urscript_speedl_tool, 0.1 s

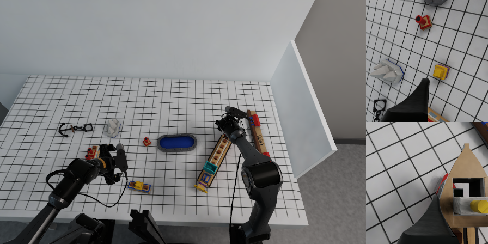R 243 887 533, 26 86 44, 86 1 -52, 61. L -242 800 332, 19 85 48, 25 43 -87, 87. Camera 988, 1 84 54, 100 -2 0

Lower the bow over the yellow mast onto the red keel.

speedl(in_tool([-0.007, -0.003, 0.005, 0.00, 0.00, 0.00]), a=5) # right
rq_move(129) # right
speedl(in_tool([0.000, 0.000, 0.000, 0.00, 0.00, 0.00]), a=5) # left
rq_move(35) # left
